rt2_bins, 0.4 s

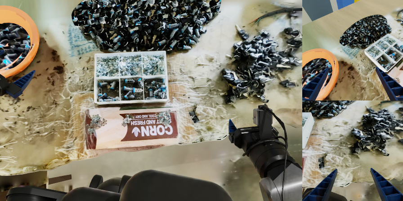R 331 -239 96, 61 21 -77, 31 -95 -2, 72. L 336 422 240, 74 -28 -61, -36 -93 -1, 101. Camera 162 16 942, 21 4 -98, 20 -98 0

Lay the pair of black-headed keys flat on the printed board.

0 128 147 123 123 140 133 96 128 128 128 128 128 128 0
